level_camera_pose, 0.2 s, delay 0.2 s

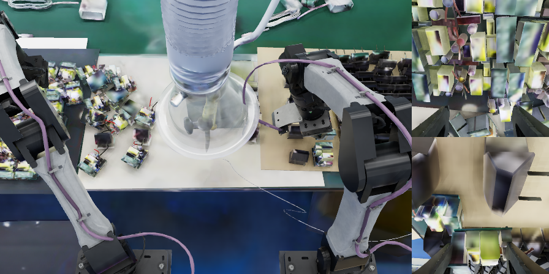R 276 839 408, 41 91 -5, -2 6 100, 44. L -409 825 492, 6 100 -2, -7 3 100, 52. Camera 909, 0 91 41, 100 0 0
R569710352541591495498506600044 L398706373506600498493503600052

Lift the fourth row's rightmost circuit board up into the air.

R570710356544590498500502600032 L396712374507600498491502600050
